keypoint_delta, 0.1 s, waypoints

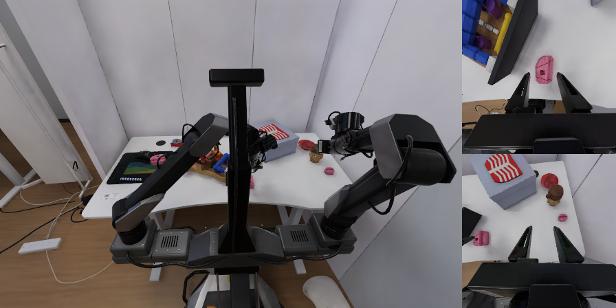R 374 452 627, 6 65 76, 100 1 -9, 41. L 78 587 647, -1 92 39, 100 -1 5, 49. Camera 673, 0 61 80, 100 0 0

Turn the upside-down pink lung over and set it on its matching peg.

R501500500504500500495500501 L502509499492501499501499500
